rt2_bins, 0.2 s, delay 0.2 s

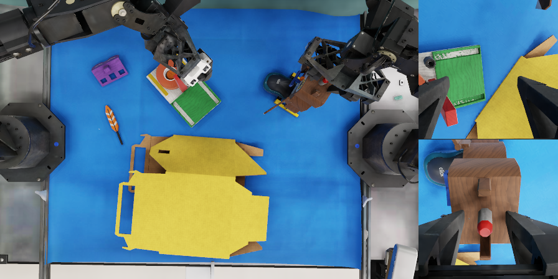R 136 -241 179, -1 0 -100, -52 -85 1, 36. L 162 22 202, -12 -48 -87, -73 -55 41, 60. Camera 3 -3 722, 2 0 -100, 2 -100 0

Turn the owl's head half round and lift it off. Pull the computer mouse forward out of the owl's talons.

0 128 128 128 128 128 128 117 132 111 122 119 117 104 4
